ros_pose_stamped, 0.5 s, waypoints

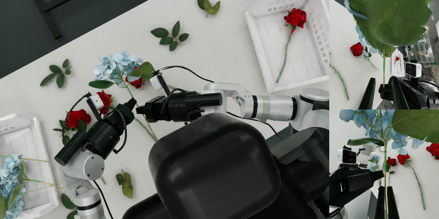R 311 19 237, 43 79 -44, 17 -55 -82, 3. L 339 46 257, 46 -76 -47, -10 -56 82, 33. Camera 143 25 1175, 14 -8 -99, -46 -89 0
right_pose: {position: {x: 0.3114, y: 0.0192, z: 0.2370}, orientation: {x: -0.848, y: 0.032, z: -0.235, w: 0.474}}
right_gripper: {position: 0.0033}
left_pose: {position: {x: 0.3386, y: 0.0457, z: 0.2572}, orientation: {x: 0.854, y: 0.066, z: 0.231, w: 0.462}}
left_gripper: {position: 0.0332}

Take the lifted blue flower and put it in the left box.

right_pose: {position: {x: 0.3112, y: 0.0191, z: 0.2368}, orientation: {x: -0.848, y: 0.031, z: -0.235, w: 0.473}}
right_gripper: {position: 0.0000}
left_pose: {position: {x: 0.3517, y: 0.0228, z: 0.2429}, orientation: {x: 0.852, y: 0.064, z: 0.235, w: 0.463}}
left_gripper: {position: 0.0000}
